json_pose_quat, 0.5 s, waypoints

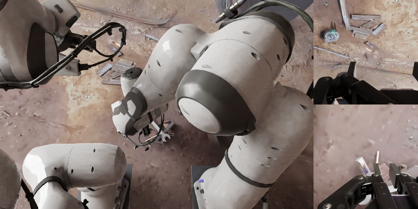R 215 74 66, -20 -8 -98, 92 32 -22, 22. L 343 269 443, 47 -1 -88, 3 100 0, 89. Camera -114 -2 969, 45 3 -89, 3 -100 -2
{"right": {"position": [0.215, 0.074, 0.066], "rotation": [0.061, -0.575, -0.811, 0.090], "gripper": 0.022}, "left": {"position": [0.343, 0.269, 0.443], "rotation": [0.242, 0.016, 0.970, -0.003], "gripper": 0.089}}

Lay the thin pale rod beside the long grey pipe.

{"right": {"position": [0.199, 0.072, 0.042], "rotation": [0.060, -0.575, -0.811, 0.084], "gripper": 0.011}}
